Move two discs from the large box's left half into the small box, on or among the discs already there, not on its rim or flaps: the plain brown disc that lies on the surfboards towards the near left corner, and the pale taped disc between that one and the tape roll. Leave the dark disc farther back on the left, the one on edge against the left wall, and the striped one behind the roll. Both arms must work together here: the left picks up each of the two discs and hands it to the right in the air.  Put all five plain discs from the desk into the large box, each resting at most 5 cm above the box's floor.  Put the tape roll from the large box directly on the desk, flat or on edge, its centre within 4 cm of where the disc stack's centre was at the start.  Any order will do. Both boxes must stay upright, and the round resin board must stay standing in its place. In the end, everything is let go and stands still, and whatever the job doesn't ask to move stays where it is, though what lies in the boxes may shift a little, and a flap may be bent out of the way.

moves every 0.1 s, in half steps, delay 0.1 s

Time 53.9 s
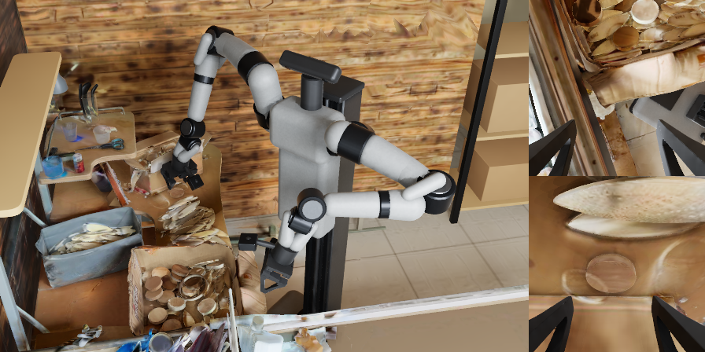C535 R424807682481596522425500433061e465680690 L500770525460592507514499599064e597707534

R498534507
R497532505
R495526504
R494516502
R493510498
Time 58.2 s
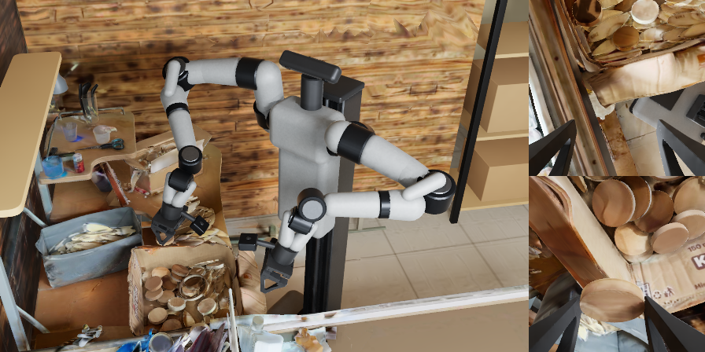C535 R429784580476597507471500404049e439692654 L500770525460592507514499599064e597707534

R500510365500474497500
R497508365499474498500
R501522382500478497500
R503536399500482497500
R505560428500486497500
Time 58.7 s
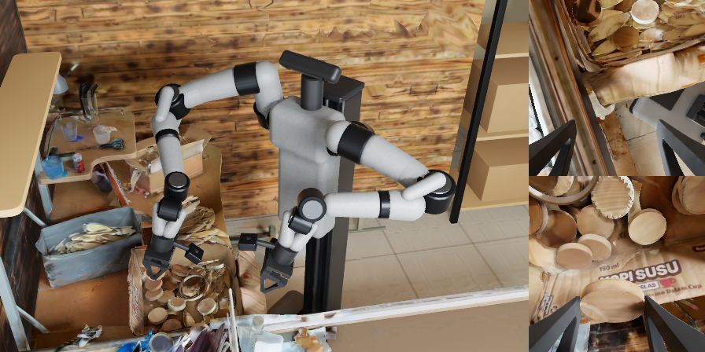C535 R427787548476597502490500400049e436702632 L500770525460592507514499599064e597707534

R505572447500488497500
R507582471500494497500
R506586485
R506572495
R504558499
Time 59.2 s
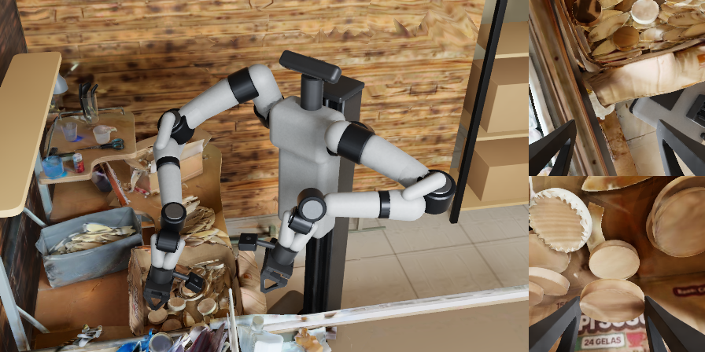C535 R427804539478597501496500400049e439715621 L500770525460592507514499599064e597707534

R503532497
R500516497
R500506497498498501514
R500504497498498501514
R500502500501498502511
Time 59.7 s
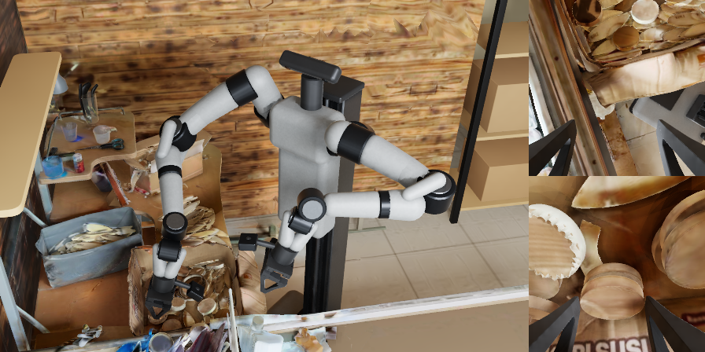C535 R428810539478598501496500400051e440719619 L500770525460592507514499599064e597707534

hold
hold
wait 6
R500488500
R500478500
R501452502500504500500
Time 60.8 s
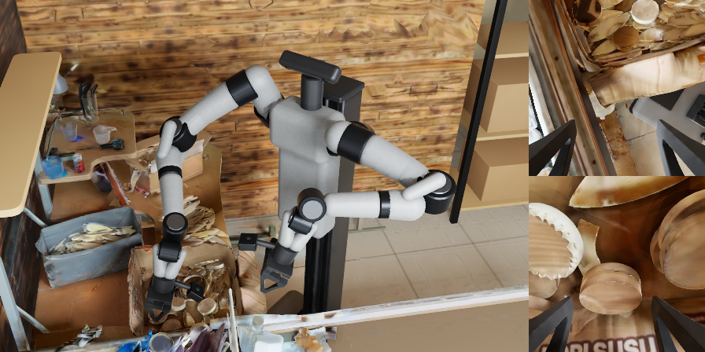C535 R428810539477597501497500400061e440718619 L500770525460592507514499599064e597707534

R501426502
R506418508499516498494
R510424515500526497494
R524448526504540492488
R535466533502550490488
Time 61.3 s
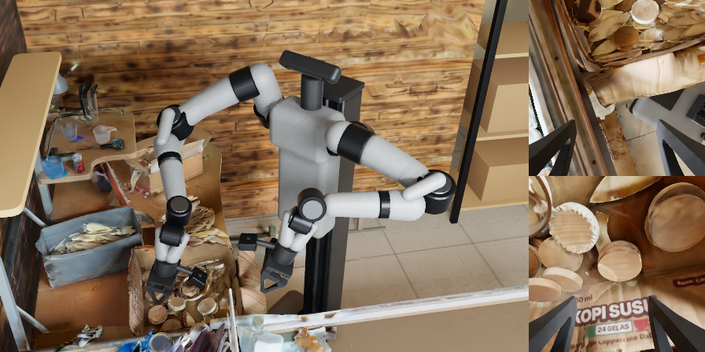C535 R431796541479598505484501401054e438711622 L500770525460592507514499599064e597707534

R545482538504556489488
R550488542505558488488
R553492542507560486488
R560494538506558485488
R562494537504560486494
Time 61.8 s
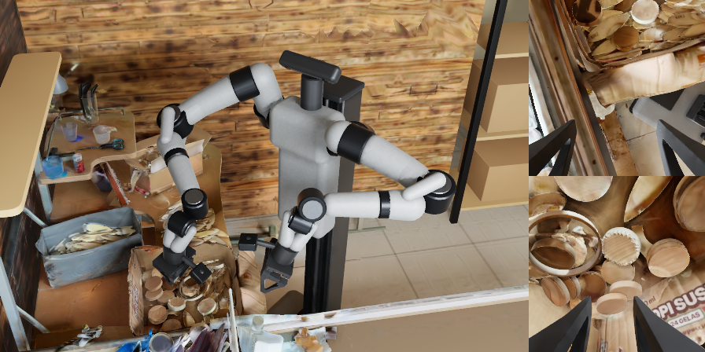C535 R441792551493599516438508422030e438711622 L500770525460592507514499599064e597707534

R559492537505560488500
R555500535505554488500
R552506532504548486500
R540516527502538490500
R529516520502534493500
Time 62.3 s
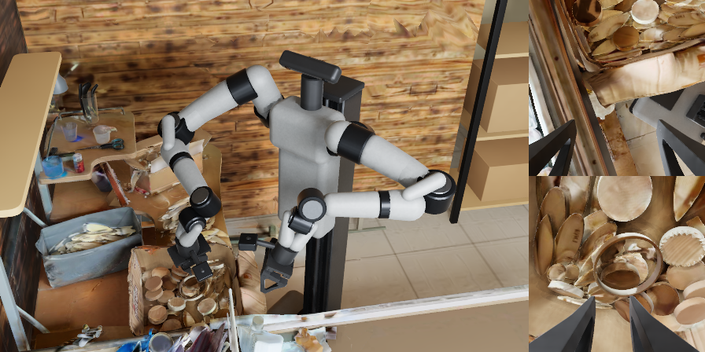C535 R454794560511598519412518456026e438717621 L500770525460592507514499599064e597707534

R517512512502526496500
R512510508502516499500
R508508506502506499500
R504502502e502490496
Re502486496
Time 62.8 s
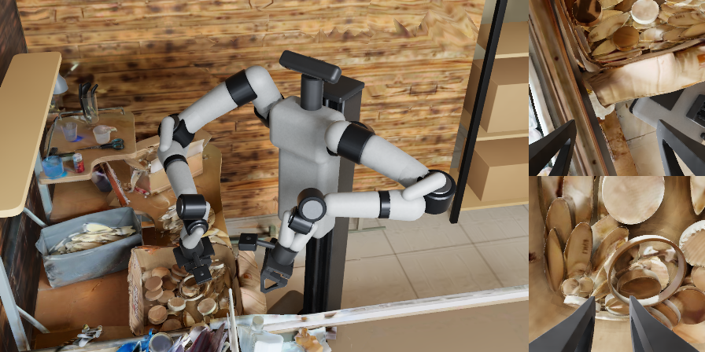C535 R457797562515597518407520469026e438718620 L500770525460592507514499599064e597707534

R499494498
R499490496
R500492497
R499494498
R499496498
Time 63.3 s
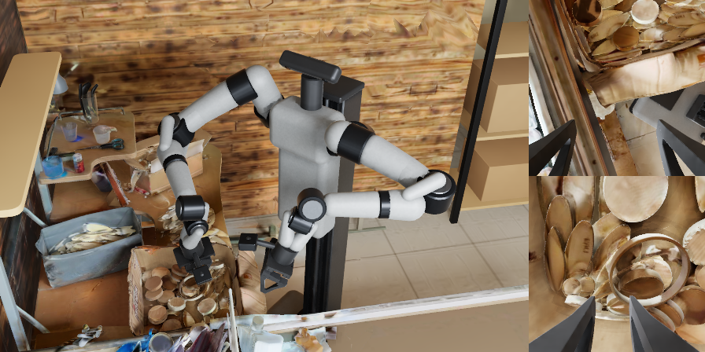C535 R457797562515597518407520469026e439717620 L500770525460592507514499599064e597707534

hold
hold
hold
hold
R501504502
R503508503
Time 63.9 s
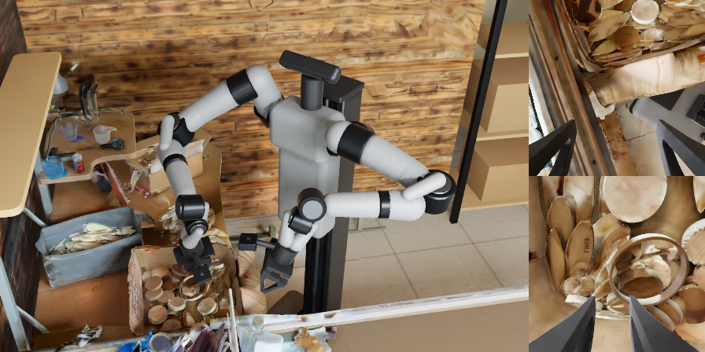C535 R457797562515597518407520469026e439716620 L500770525460592507514499599064e597707534

R504518505e505490493
R508528506503500497500e505490491
R503534510
R504530499
R507532502
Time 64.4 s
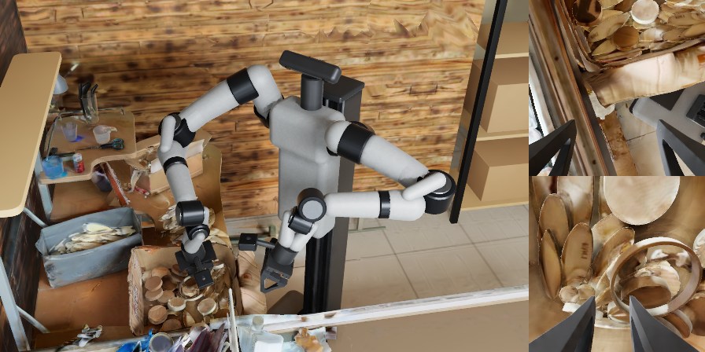C535 R458802563516597519407521470026e439716619 L500770525460592507514499599064e597707534

R505532506e505490491
R501522504e505476488
R500508503
R494496489
R501498494
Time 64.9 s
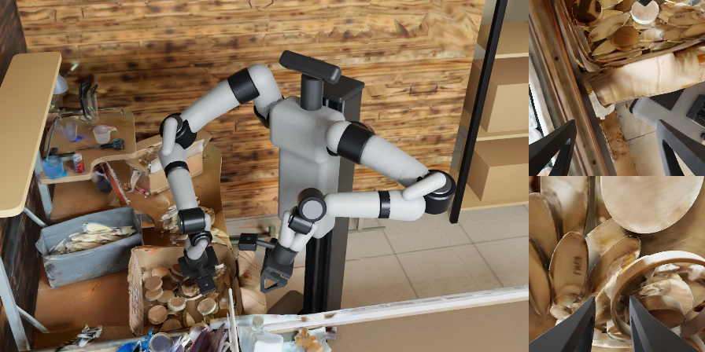C535 R459808565516597520407521469026e440716618 L500770525460592507514499599064e597707534

R500500497500500500495
R500500497500500500495
R499498498500500500490
R500498500500500500490
R499498498498500501490
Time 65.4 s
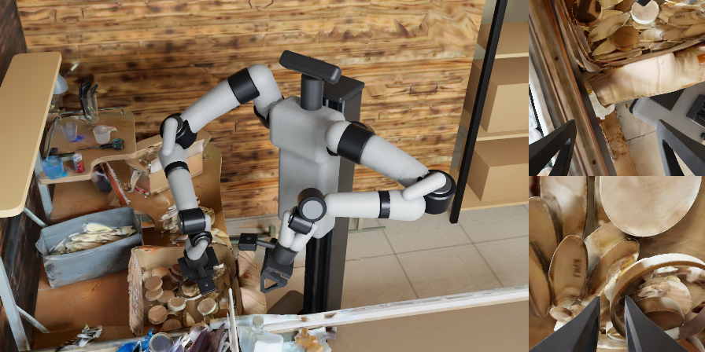C535 R459808565516597519407521469016e440716617 L500770525460592507514499599064e597707534

R500498500500500500493
R500500500499500498495
R501500502500500500495
R501498502500500500495
hold
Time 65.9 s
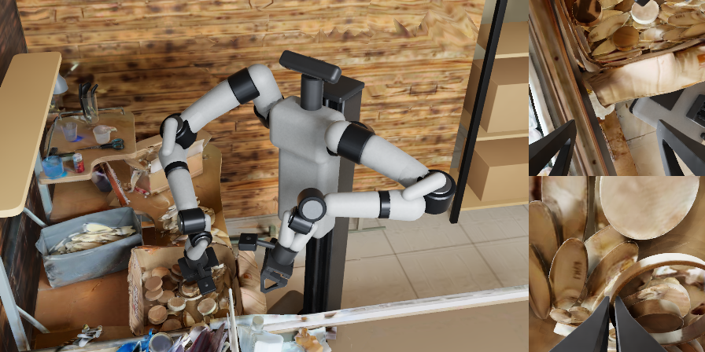C535 R459808564516597519407521469004e440716617 L500770525460592507514499599064e597707534

hold
R501500502500500500505
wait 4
R499492498
R497486497
R496468495
R492452494e503446495 Le498478504
R494426499e503424500 Le498472504
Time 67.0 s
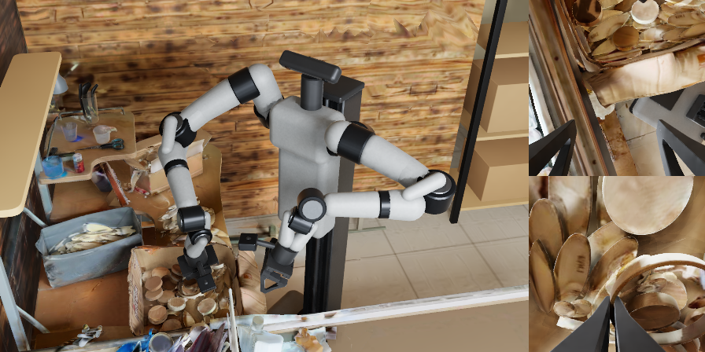C535 R459804564516597519407521469003e440713618 L500770525461592507514498599064e597707534

R491412505 L498492494
R485414528497496503500 L496492493
R482424551
R472450585498496504500e498420582
R462470604497494505500e503422598 Le497472505
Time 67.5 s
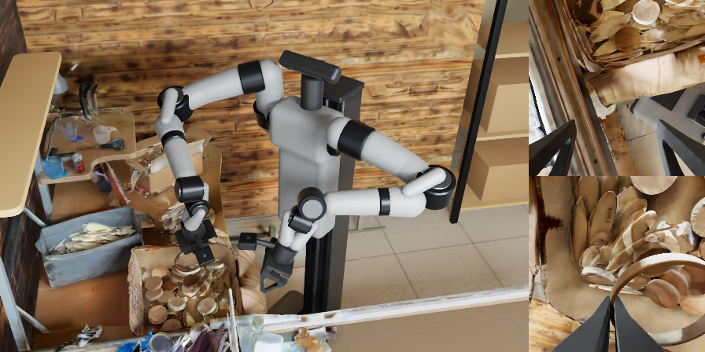C535 R457786570515597517408520466003e440696626 L500769525460592506514499599064e596705534

R456484622495492507500 L490504503499496493500e474494490
R448490623492492509500 L476502499497492487500
R450494632494492508500 L440514518500486474500
R452496630494494505500 L424530536505480462500
R450492626492494506500 L398534550506480454500e281406488
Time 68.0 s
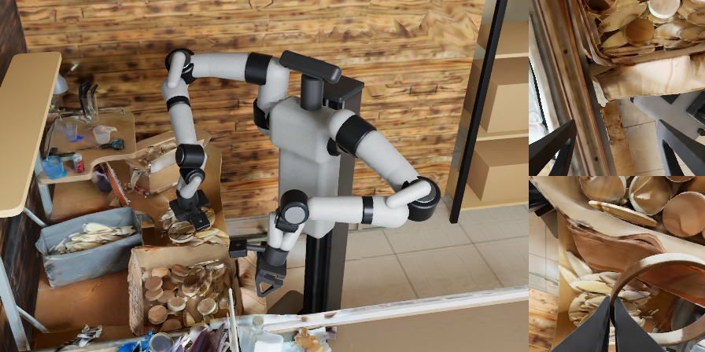C535 R448784601510598514411515457003e444682655 L496773524474596501502499600064e583708531

R450490626491492508500 L387528546502478449500e243312542
R453492629492492506500 L396528515491472448500e236318579
R451490626491492508500 L398538496481468446500e228378607
R451492626492492509500 L416554489477476457500e278450602
R449492627492492509500 L430564493482484471500e337510585
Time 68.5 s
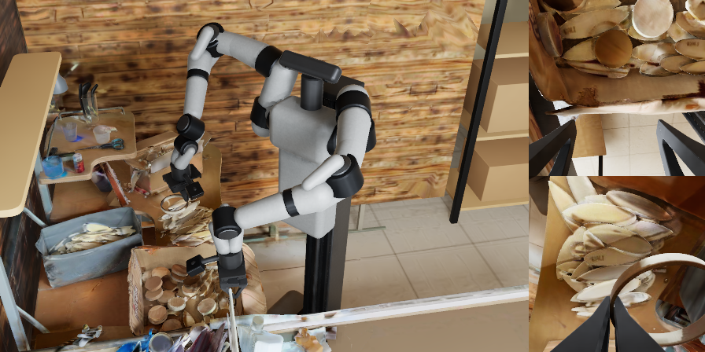C535 R439784633505599509415509448003e465676686 L478784533508599507483494598064e541696534

R448500623494494508500 L459570507491496486500e411536549
R453506619492496506500e577508543 L494576515
R461526607495498504500e525476502 L513560497
R468548612501496502500e487464482 L511538488
R484580612506500495500 L507516489e485488520
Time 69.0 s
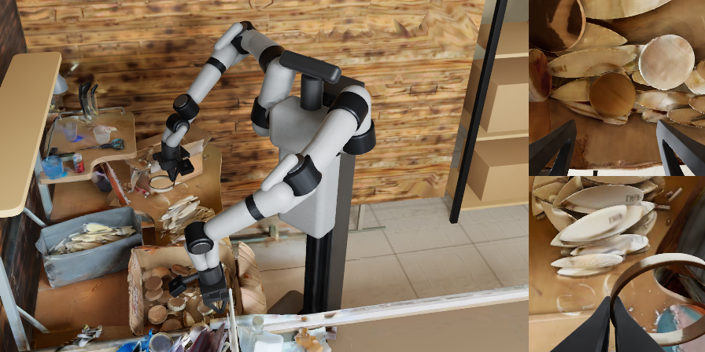C535 R426785657497600501419498442003e483681701 L471799534516599503479500598064e520702544

R478582577 L504506492e482476525
R472582541 L501496494
R477584529 L494490492
R488578520502496496500 L504498489
R497570518502496496500 L507500489e491482515
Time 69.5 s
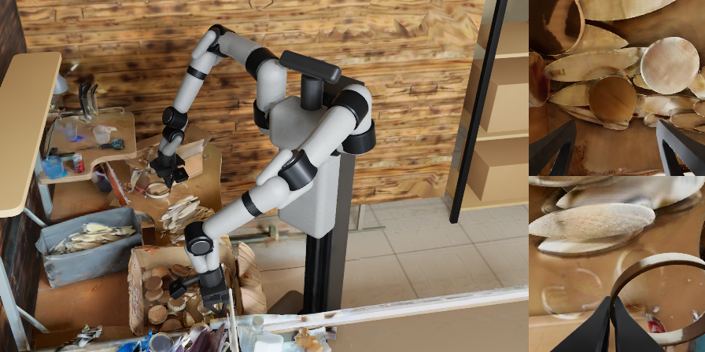C535 R419804673497600501418499443003e466680690 L471800534517599503480501598064e518700547

R503554510 L504500492e490480519
R506542508 L497494497
R503526500e479516494 L493494501
R498516501e487512500
R511510514505500496519
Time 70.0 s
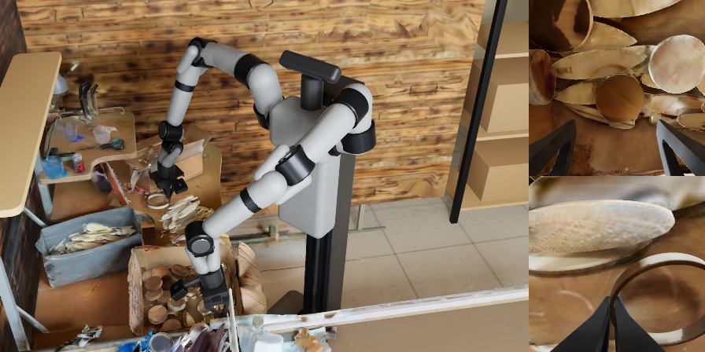C535 R418814673498600500419499442003e454685682 L471800533517599502479502598064e517698548

R521510529507502496519
R507502512504498499514
R505502503
R504500505
R503500503
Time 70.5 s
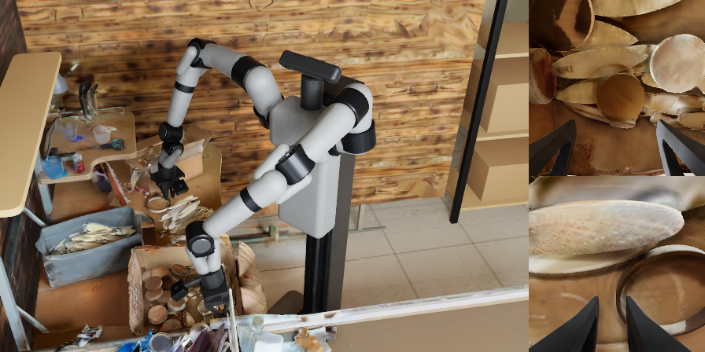C535 R418815674498600502419500442021e454686682 L472800533517599502479502598064e517698549

hold
hold
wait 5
R502492499 L500504503
R503484497 L500508503
R505462493 L501520504
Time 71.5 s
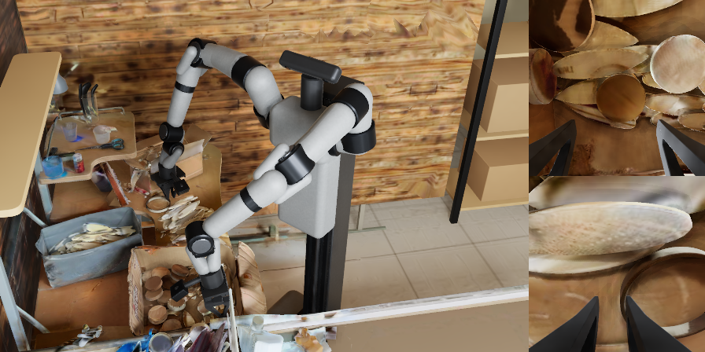C535 R419815674499600502420501441021e455685683 L471800533516599502479502598064e517698549

R502444493 L502530506
R502428490 L506538508500502500500
R504420489 L507538505
R505416488 L507534499
R503414487 L507532499
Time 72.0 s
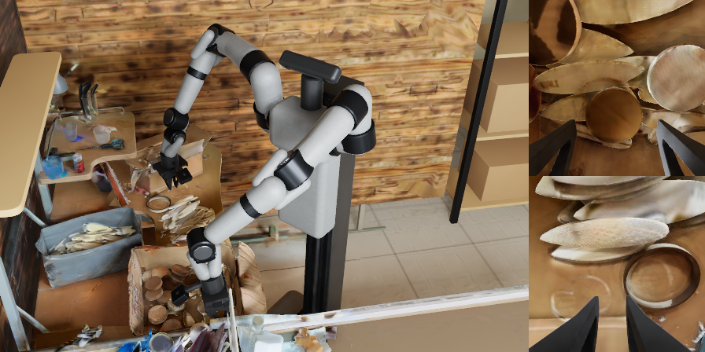C535 R422803672501600503420502440021e466679690 L471806534515599503479501598064e516702549

R498422488 L507522499
R500430490e559482521 L506514498
R502452493e537484511 L505506496e495498507
R503472500 L503504497
R511492507 L500500503500500500494
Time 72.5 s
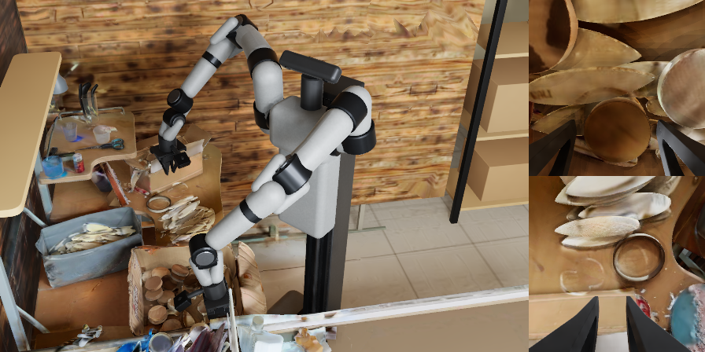C535 R423785668498600502420499441021e482674698 L473812534516599501479502598064e515705549

R501496502 L494496502501500502494
R499498498 L498498501500500500488
L498498501500500500488
L500498500500500500488
L500498500500500500488
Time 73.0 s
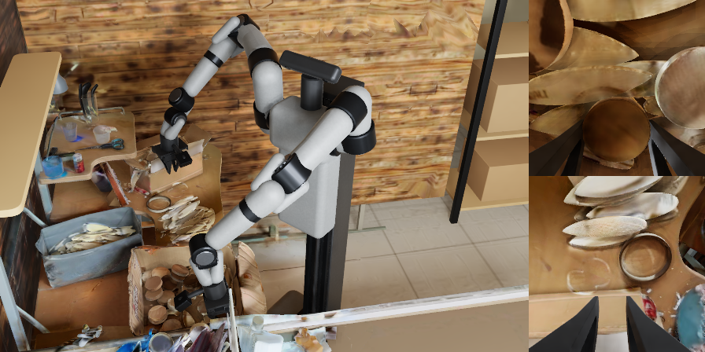C535 R424785669499600503419501441021e484674698 L473812534516599502479502598049e515705549

L500498500500500500494
L500500500500500500494
L500500500500500500494
L500498500500500500504
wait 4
R504496489495500497500 L500494500
R505492478489500493500 L500488500
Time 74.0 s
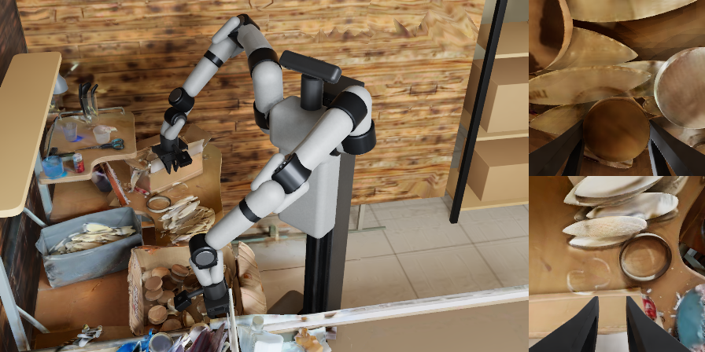C535 R424785669499600502419500441021e483674698 L472812534516599502479501598049e515704549

R511486447477500485540 L500468500
R514482429468500477540 L500454500
R518478402456498471535 L499430498
R521474393452496470515 L500414503
R524474387452496467506 L496404508501498502500
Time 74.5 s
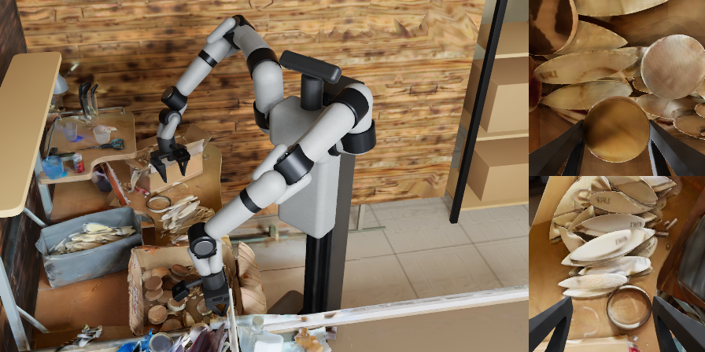C535 R428781652517595475420498440065e479675696 L472802535515599502480501598049e517697549

R525476386451496465500 L495404512504496505500
R527478388451496465500 L493420516512492511500
R528478389452496464500 L491434523521490516500
R528478389452496464500 L487454531532484523500
R527478388451496465500 L484466534537480529500
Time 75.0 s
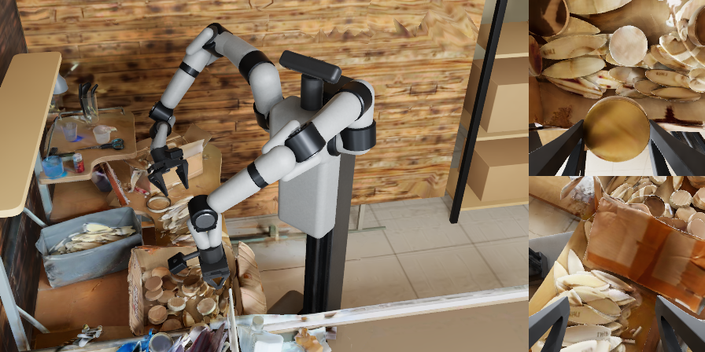C535 R434774626541570441420496440067e464678689 L469783540508599511476491597049e522684550

R530480388451496465500 L482476535542478533500
R531480389452496464500 L481478536544478534500
R532482394456494466500 L479478538545478536500e575528443
R533484398458494467500 L483484542546480534500e578544441
R534488410467496475500 L489490534548478533500
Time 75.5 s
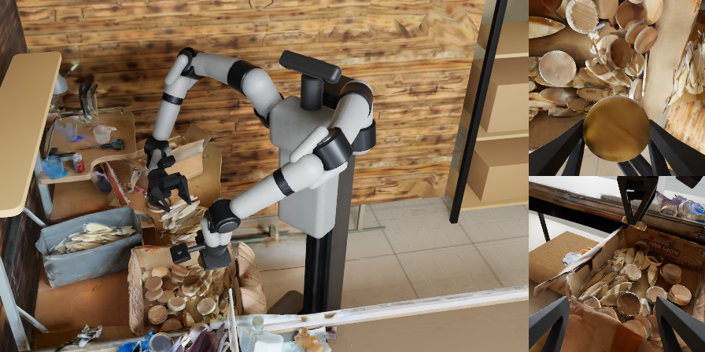C535 R441766595557520421420492440067e446692675 L462774552473584546471447579049e538684540

R538494420475498479500 L493492532547478532500
R532496438485500489500 L484482537545478533500
R528496449492500494500 L479478541546478534500e561566468
R522498469e495514497 L482480541546478534500e563580469
R515498480e497510503 L489490537548478533500
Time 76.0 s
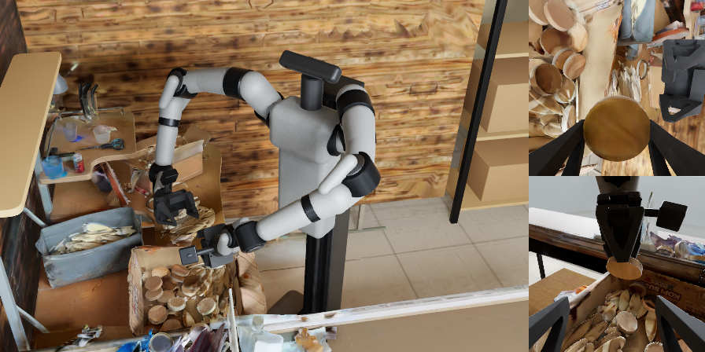C535 R448764579560500420420491441067e439703667 L456769561441549565481414547049e553695532

R508502494 L494496536545480530500
R502510506 L486484537542482533500
R501504504 L488484533536484528500e533582496
R501502502 L490490526531488522500e532584497
R503502503 L497502515520490512500
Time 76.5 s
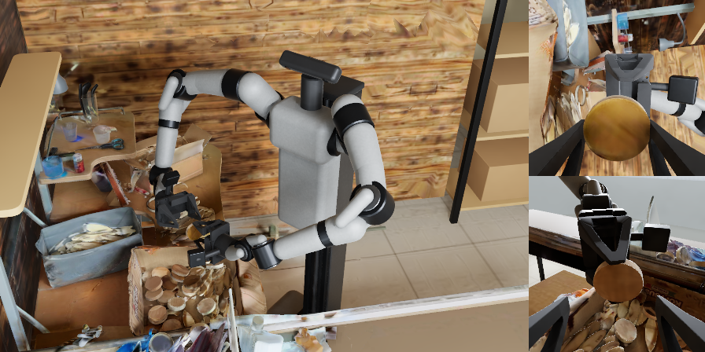C535 R449764576560499420420491440067e439704667 L452764570424507564502401513049e562712529

R503502503 L503508513514494507500
L501498507507498505500
L501498504e506514501
Le506512501
L504504505
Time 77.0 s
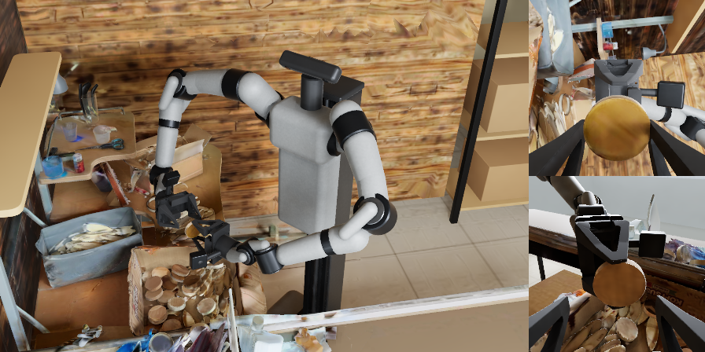C535 R449764577560499420420491440067e439704667 L451764571421498561507400506049e564719529

L505508506
L505506506
L504504505
L504502505
hold
hold
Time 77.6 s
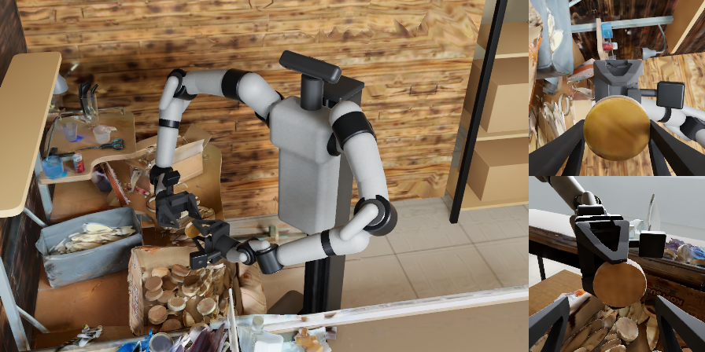C535 R449764577560499420420492440067e439704667 L452764571421498561507400505049e564720529

hold
R499500496
R501500492
R503498482
R507496474497498500500
R514496470
R514494470
R509496477
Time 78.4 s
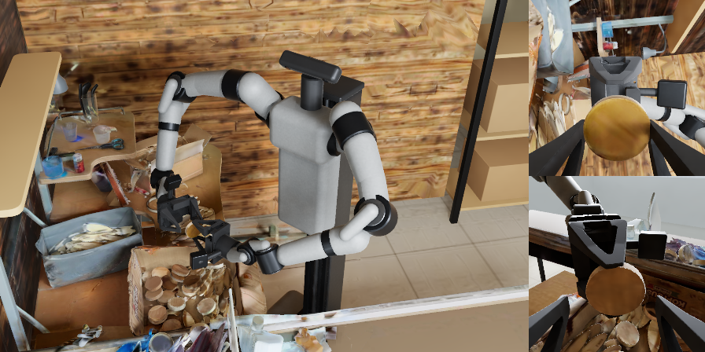C535 R451765573560499420420493440067e438705665 L452765571421498561507400505049e564720529

R509494482
R507494489
R502494493
R501494494497500500494
R501494494497500500494
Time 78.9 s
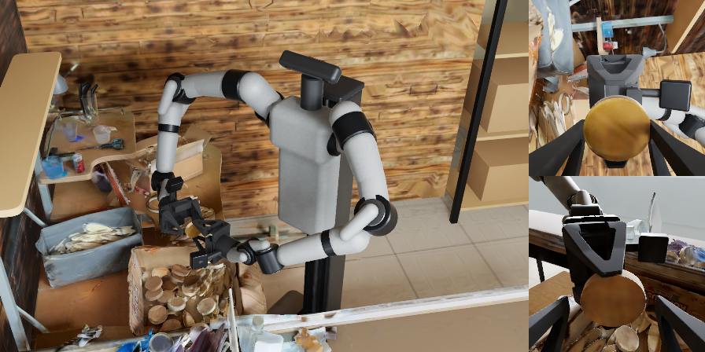C535 R452765571560499420420492440067e438706664 L452765571421498561507400505049e564720529

R499496496499500498488
R500496497500500500488
R500496497500500500488
R500496497498500501488
R499496498500500500488
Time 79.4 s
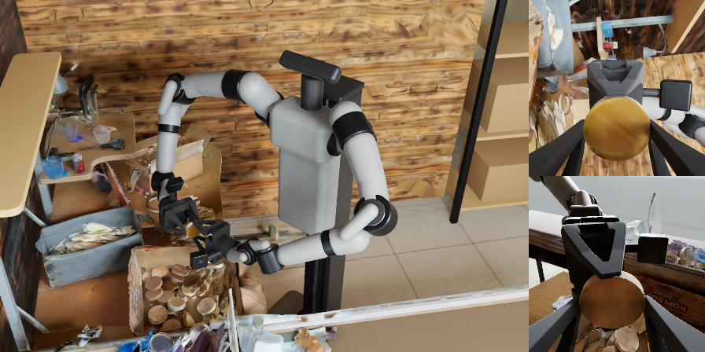C535 R453765570560499420420492440049e438706664 L452765572421498562507400505049e564720529

R499496498500500500488
R500496500500500500494
R502498499500500500494
R500498500500500500494
R500496500500500500504
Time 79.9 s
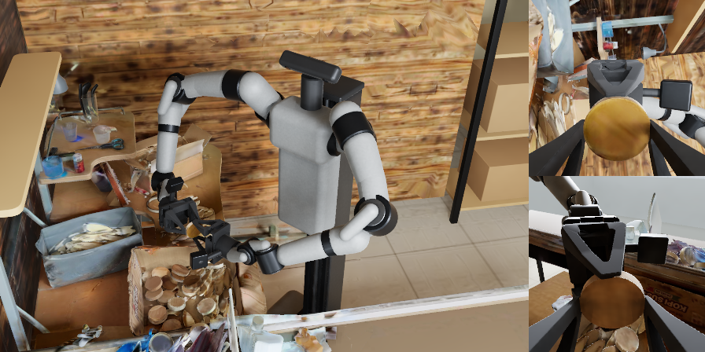C535 R453765570560499420420492440048e438706664 L452765571421498561507400505049e564720529

R502498499
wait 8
L499500498500500500519
L499500498500500500519
L500498500500500500514
R495502504
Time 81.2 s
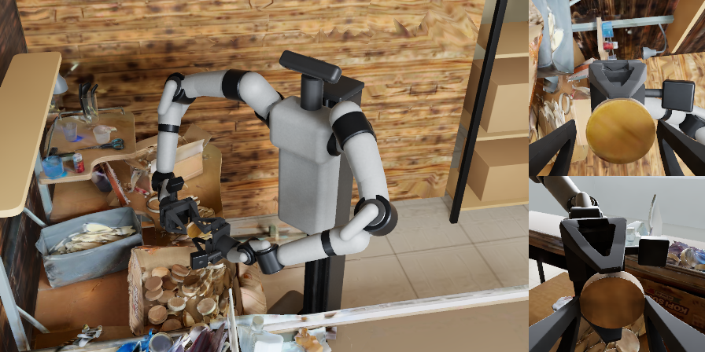C535 R453764570560499420420492440048e438706664 L452765571421498561507400505065e564720529

R495502504
R497502503
hold
R492500509 L506500495
R487500516 L512500490
R473502540501500502500 L528500477497502497500
R464502563505502503500 L537500467495504497500e536492499
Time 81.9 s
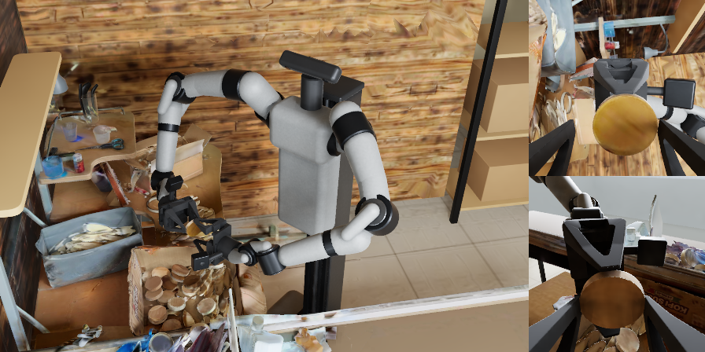C535 R452764572561499421421492439048e439704665 L454766570421499562505400506066e565719529

R460508593516504510500 L534502462484508493500e527484498
R463506610523504515500 L521506459474512487500
R471504629529502520500 L512514470462520479500
R477498636530500524500 L496508467455524477500
R478500640534502526500 L488502473453526477500
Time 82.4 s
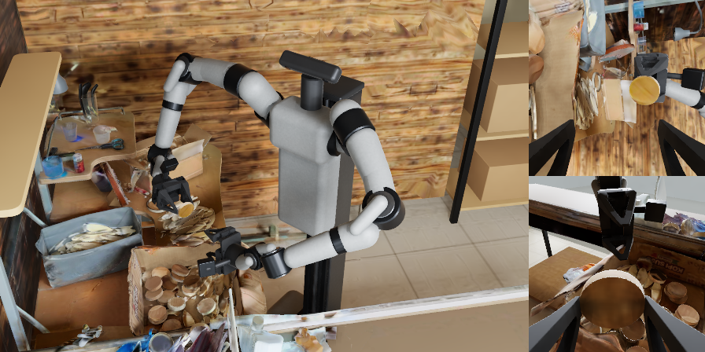C535 R444766596559518421421493439048e446693676 L461770563431522569493403525066e567714528

R476500641536502525500 L488504476451528475500
R478498640534502526500 L490506475451528475500e440474503
R476500641534502526500 L487504475453528477500e437478505
R479502644536502525500 L488506479454528476500
R477502646536504525500 L492510478453528474500
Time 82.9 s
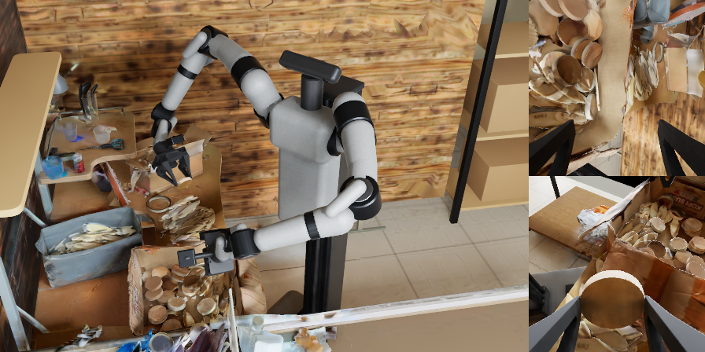C535 R439766630551552432423494437048e462678687 L460774556458564564484425564066e553706529

R479502644536504525500e550460513 L491508479454528476500
R480502646536504525500e542464507 L492512481454528473500
R480504646535504523500 L494514479454528473500
R484506648536504522500 L492510481453530474500
R481502645535502523500 L493512482456528474500
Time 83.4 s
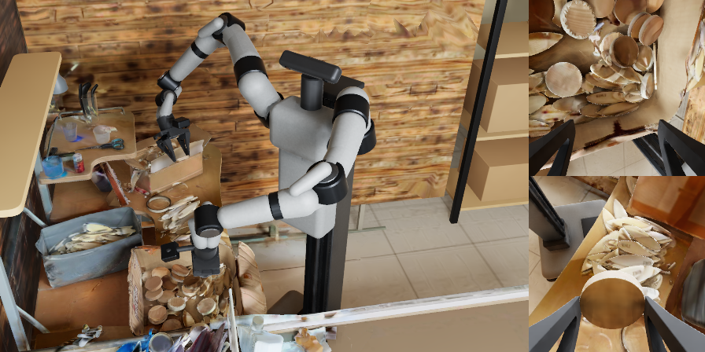C535 R434768666536580452423497436048e474670691 L460778549490592539488460591066e534700535

R478498640533502525500 L493516482457526476500e422472559
R480498640533502525500 L494528487465522479500e432480556
R482498639533502525500 L491534492472518484500
R483506630532502523500 L492550499484512490500
R481516619531504522500 L498568501491508492500
